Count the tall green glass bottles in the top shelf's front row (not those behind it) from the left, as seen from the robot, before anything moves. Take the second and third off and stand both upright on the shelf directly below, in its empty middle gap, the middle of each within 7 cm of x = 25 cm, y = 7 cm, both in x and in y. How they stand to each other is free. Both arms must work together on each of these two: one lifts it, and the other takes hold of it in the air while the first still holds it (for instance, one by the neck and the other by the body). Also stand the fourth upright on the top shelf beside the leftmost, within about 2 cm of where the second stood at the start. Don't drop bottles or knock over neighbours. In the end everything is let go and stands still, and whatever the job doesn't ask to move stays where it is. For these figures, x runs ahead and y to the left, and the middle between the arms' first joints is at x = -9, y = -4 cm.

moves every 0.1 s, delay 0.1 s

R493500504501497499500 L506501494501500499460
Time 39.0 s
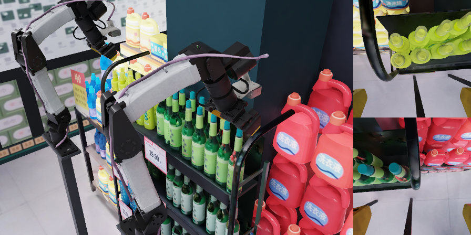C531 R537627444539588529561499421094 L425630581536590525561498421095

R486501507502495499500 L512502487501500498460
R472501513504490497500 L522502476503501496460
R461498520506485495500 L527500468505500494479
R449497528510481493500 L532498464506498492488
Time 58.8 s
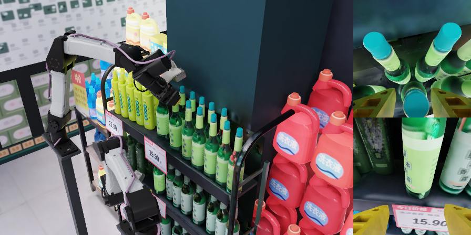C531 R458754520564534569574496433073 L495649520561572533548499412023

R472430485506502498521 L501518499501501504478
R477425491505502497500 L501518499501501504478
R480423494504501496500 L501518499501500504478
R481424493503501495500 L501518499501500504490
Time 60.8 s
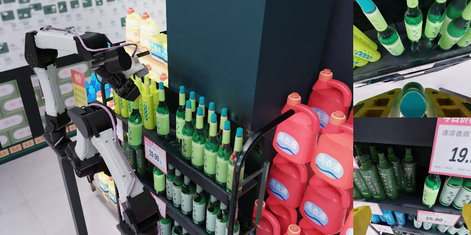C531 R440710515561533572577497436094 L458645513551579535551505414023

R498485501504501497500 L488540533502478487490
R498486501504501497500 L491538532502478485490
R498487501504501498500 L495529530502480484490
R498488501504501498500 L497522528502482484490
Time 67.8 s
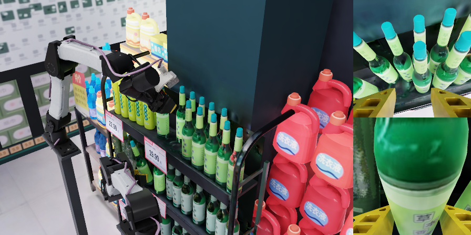C531 R459757547574516566568482429044 L492640499570558543546509412035

R509502510503499522490 L502494492491503497500
R506503508503499519490 L502494492491502497500
R503502507502499513490 L502495492491502497500
R500501506502499509490 L502494492491502497500
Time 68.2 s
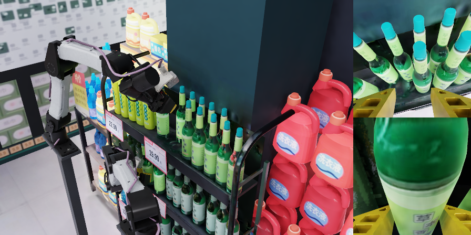C531 R462758548571527565568494427044 L492640499570558543546510412035

R499501505501498506490 L502494492491502497500
R499501505501498504490 L502494492491502497500
R499501505500498504490 L502494492491502497500
R499500505500498504490 L502494492491502497500
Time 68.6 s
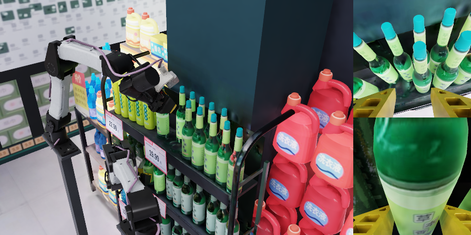C531 R462758548571528565568496427044 L492640499570558543546510412035

R498500505500498504490 L502495492491502497500
R498501505500497503490 L501495493492502498500
R498500505500497503490 L501495494494502498500
R498500505500497503490 L500496496495501499500
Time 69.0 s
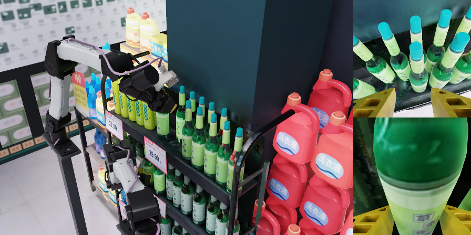C531 R462758548571529564568496427044 L492640498571559540545506411035

R498500505501497503490 L500497496496501499500
R498500505501497503490 L500497497496501499500
R498500505500497503490 L500499497496501499500
R498500505500497503490 L500499497496501499500
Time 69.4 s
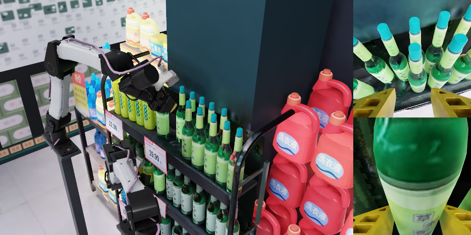C531 R462758548571529564568496427044 L492639497571558539545505411035

R498500505500497503490 L500499497496501499500
R498500505500497503490 L500499497496501499500
R498500505501497503490 L500500498497501500500
R498500505501498503490 L499500498
R498500504501498502490
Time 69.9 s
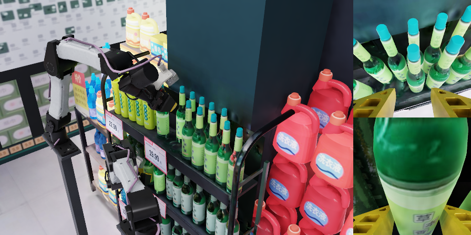C531 R462758549570529565568497427044 L492639497572559538545504411035

R498500504
R498500504
R498500504
R498500504
R499500504
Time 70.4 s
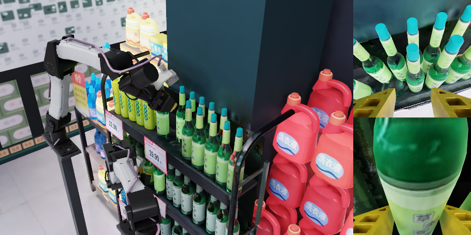C531 R462758549570529565569497427044 L492639497572559537544503410035

R499500503
R499500503
R499500502
hold
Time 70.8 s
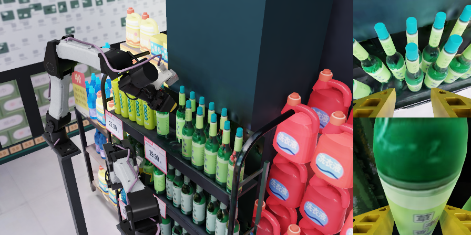C531 R462758549569530566569497428044 L492639496572559537544502410035

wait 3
R499500501501500501514 L506506504499500502500
R500500501501500501512 L511511506498500504500
R500500501500500501511 L519517510497500506500
L525523510497500508500
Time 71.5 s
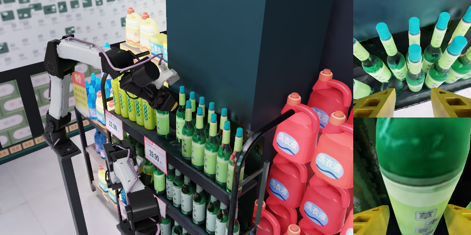C531 R461758550567531567571499429056 L494638499571561536546500411035

R499498495 L528532507498501507500
R497497491501503498500 L527539505501503507500
R490496485501503498500 L526539503502504506500
R486493480501503498500 L527537503502504504500
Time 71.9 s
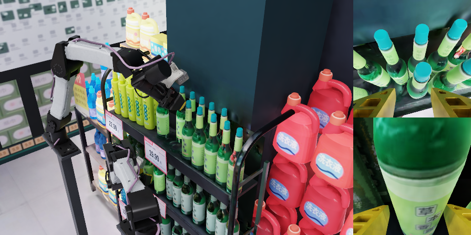C531 R461760549567533567571499430056 L501643504568565535547499412035

R479489477501503498500 L523534501502503504500
R477485477502504497500 L518531500502503503500
R475482473503505496500 L512526498502503503500
R476481468502506496500 L508522498503502503500
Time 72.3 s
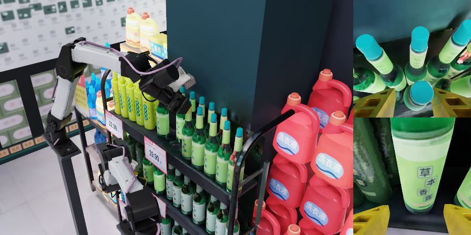C531 R452759543564534569573501431056 L505647505568565534546498411035

R475480463501506495500 L507520498503502504465
R474479462501506495500 L506520497503502504465
R481480467502506494500 L505521498503502504478
R490483472502506494500 L505521498503502504478
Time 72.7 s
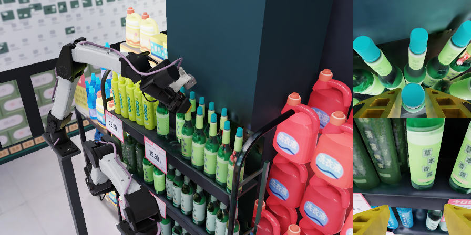C531 R440754534564535569573502431056 L505647505569565534546498411023

R502488480501506493500 L505521498503502504478
R508491486501506492500 L505521498503501504490
R509491490501505492500 L504514497503501504490
R509490493501504492500 L502507496503501504490
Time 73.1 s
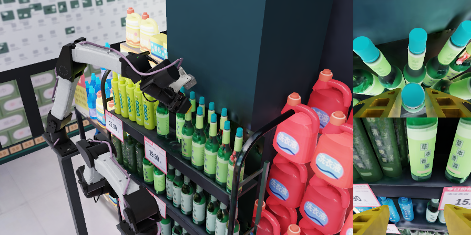C531 R439754531565536567571502430056 L506647505569565533545498411023

R508490494502504492500 L498495495503500504490
R508490495502504492500 L494482495502500504490
R507489495502504492500 L488477505502496502490
R507490495501503492500 L484472512501493499490
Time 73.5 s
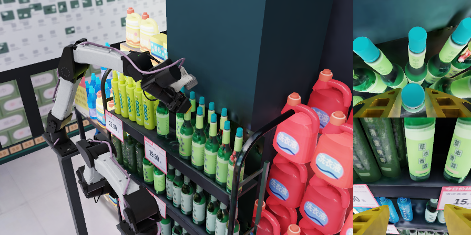C531 R439754530565535567571502430056 L504647505564569535545503411023

R507490495501503492500 L480474526501487495490
R507490495501503493500 L476473539501482492490
R507490495502503493500 L470472550502478490490
R507490495501503493500 L467471561503475489490
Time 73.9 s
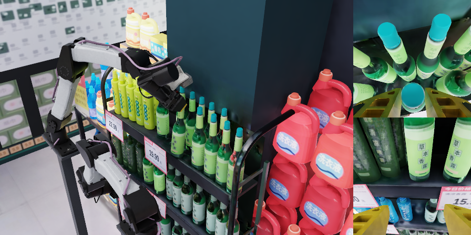C531 R439754530565535567571502430056 L497647511558571540554504416023

R506489496502503493500 L472473559504475489490
R506489497502503493500 L477475551504478488490
R505489497502503493500 L485482536504483488490
R506489497502503493500 L490490525504488489490
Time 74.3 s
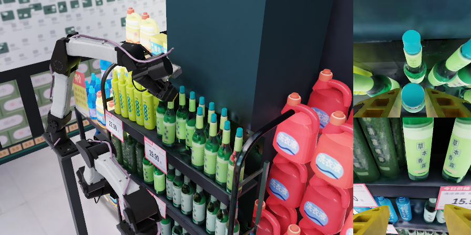C531 R439754530565535567571502430056 L489647526549570552569504428023

R505489497502503493500 L497494516503491489490
R506489497502503493500 L501498512503494490490
R505489497502503493500 L503505510503495492490
R506489497502503493500 L504511509503496494490
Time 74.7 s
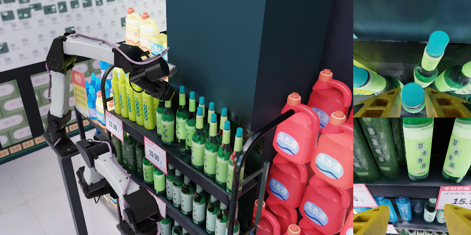C531 R439754530565535567571502430056 L488647529552566555573500431023

R505488497502503493500 L504514507502496497490
R506489497502503493500 L503517505501497499490
R505489497502503493500 L502517504
R505489497502503493500 L501517503
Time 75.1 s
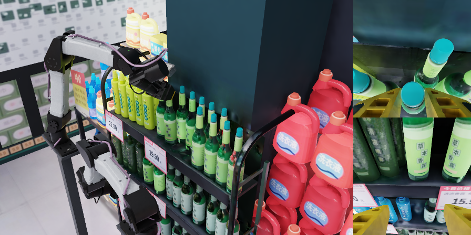C531 R439754530565535567571502430056 L488647530554562557574498433023

R505489497502503493500 L501517502500499502514
R506489497502503493500 L500517501500499503513
R506489497502503493500 L500517501500499503511
R506489497502503493500 L500512501
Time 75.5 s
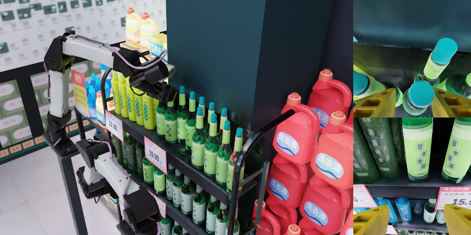C531 R440754530566535567571502429056 L488649531554562558574498433034

R505490497501503494500 L500512501
R505490497501503494500 L500511500
R504491498501503494500 L498510498
R504490499502502495500 L495508495
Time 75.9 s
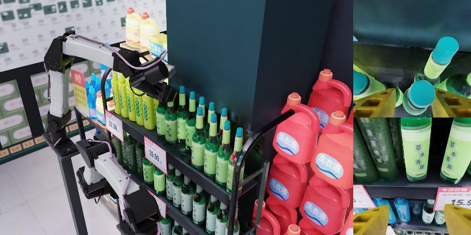C531 R440754529567535566570500429056 L488649531554562558575498433034

R503490499502502495500 L488504487
R503490499502502495500 L481500481501499503500
R503490499502502495500 L473494473501500503500
R503490499502502495500 L469486471
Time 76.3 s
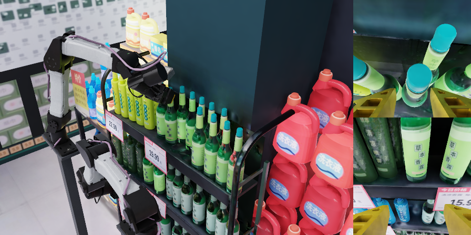C531 R440754529567534566570500429056 L485651525552564556574499433034

R503490499502502495500 L468479474502498500500
R504490499502502495500 L469473477502497498500
R504490499502502495500 L473475485503496497500
R503491499502502496500 L477480491503496498500
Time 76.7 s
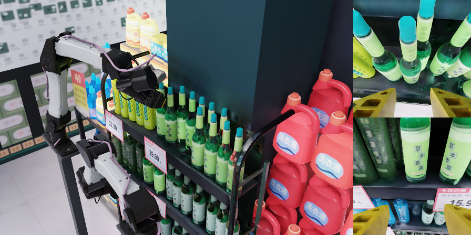C531 R440753529567534566570500429056 L477646515553565555573498432034

R502492499502502496500 L484486499503496499500
R502493499501502496500 L490489503503496499500
R502493499501501496500 L493490504503497498500
R502494499501501496500 L495491503504498498500
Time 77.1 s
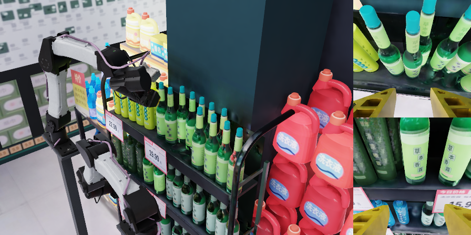C531 R440753529568533566570500428056 L474645514551565556575498434034

R502494499501501497500 L497491503504499498500
R502494499502501497500 L497492502504499499500
R502494499502501497500 L497492502503500499500
R502494499501501497500 L497492502503499499500
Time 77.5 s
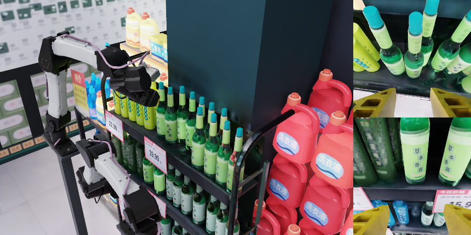C531 R440753530568533566570500428056 L474645514551565556575498434034

R502494499501501497500 L497492501503500498500
R502494498501502497500 L497492501503500498500
R502494498501501497500 L498492501503500498500
R502494498501501496500 L497492501503500499500
R502494499501501497500 L497492502503500499500
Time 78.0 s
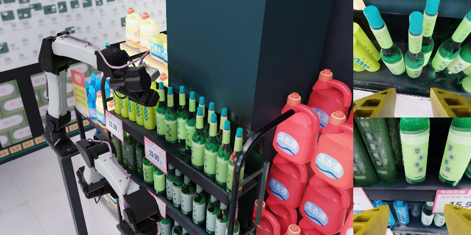C531 R440753529568533566570500428056 L474645514551565557575499434034

R502494499501501497500 L497492502503500499500
R502494499501501497500 L498492501503500498500
R502494499501501497500 L498492501503500498500
R502494499501501497500 L497492501503500498500
R502494499501501497500 L497492502503500499500
R502495499501501497500 L497492502503500499500
R501496499 L497492501503500499500
R501498499 L497492501503500498500
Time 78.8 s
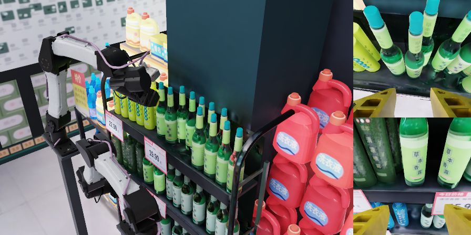C531 R441752529569531566569499428056 L474645514551565557575499434034

L498492501503500498500
L498492501503500498500
L497492501503500499500
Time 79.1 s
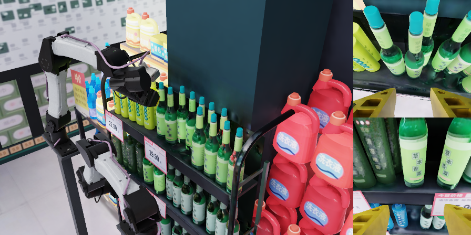C531 R441751529569531566569499428056 L474645514551565557575499434034

done
